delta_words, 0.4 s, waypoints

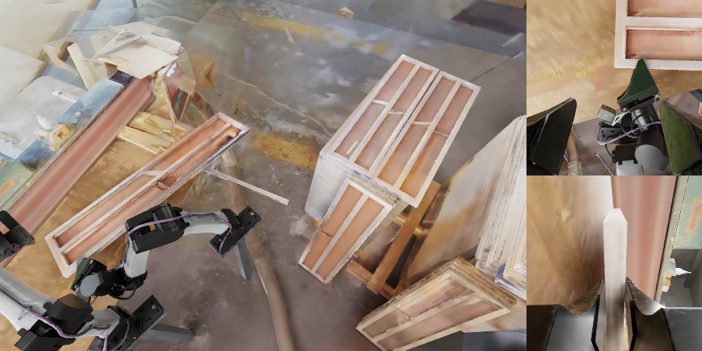R -612 985 236, -94 21 28, -17 -97 16, 18. L -653 751 205, -36 87 34, 69 0 73, 87. Camera 1060, 0 86 50, 100 0 0

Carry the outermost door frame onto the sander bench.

R left 2 down 10 near 9 tipnear 1 ccw 5 tipright 1 close 18 L right 0
